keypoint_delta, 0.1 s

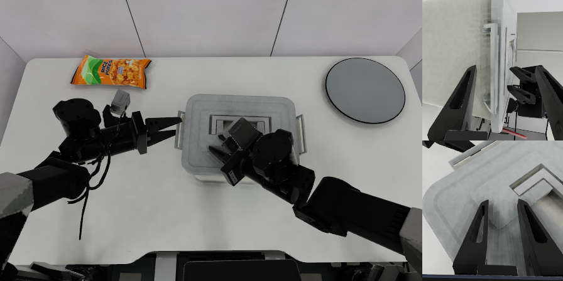R 17 516 206, -66 47 58, 66 0 75, 30. L -80 516 247, 91 21 36, 22 -98 2, 61. Camera 673, 0 92 38, 100 0 0

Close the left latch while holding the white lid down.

R501503501499503497505503503 L508484496500521501490509503
